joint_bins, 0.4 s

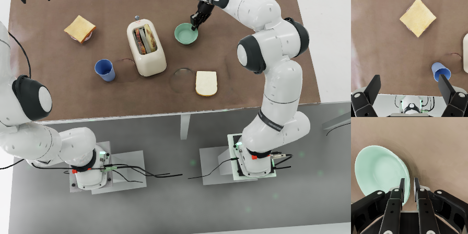R joints 12 30 0 -94 25 114 -33, 604 -168 36, -22 35 -91, 52 -75 -41, 18. L joints 9 -5 -8 -90 0 87 2, 529 450 372, 2 0 -100, 5 -100 0, 88. Camera -178 -26 1145, 27 -1 -96, -7 -100 -1

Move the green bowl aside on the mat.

127 129 130 128 126 128 129 93 128 128 128 128 128 128 128 255
